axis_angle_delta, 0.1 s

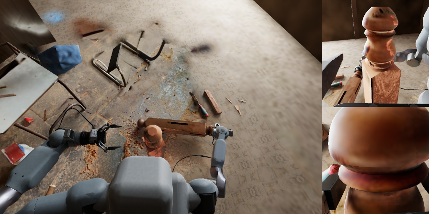R 494 -528 111, 37 -18 -91, -92 9 -39, 87. L 262 145 681, 7 -100 -2, -100 -7 -1, 101. Camera 17 -46 1462, 47 0 -88, 0 -100 1

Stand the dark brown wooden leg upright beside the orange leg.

right position: 0.3 0.1 5.2; rotation: -0.68 -0.73 -0.07 5.6; gripper: 4.6
left position: 0.0 0.0 0.0; rotation: 0.57 0.57 0.59 0.1; gripper: 10.1
